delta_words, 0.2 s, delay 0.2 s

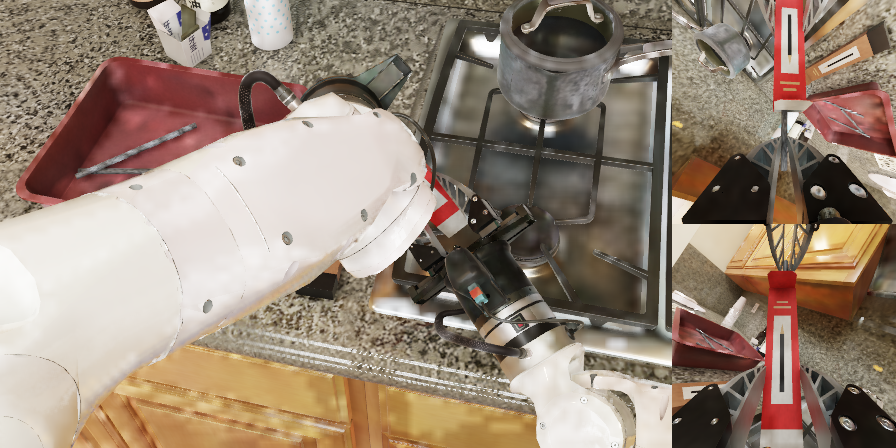R 47 696 567, -48 -20 85, 79 -53 31, 37. L -39 566 580, -6 57 82, -76 50 -40, 7. Camera 839, -6 79 60, 100 7 0

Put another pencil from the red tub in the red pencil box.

R right 0 tipaway 0 close 13 L right 9 down 15 near 2 tipaway 0 close 7
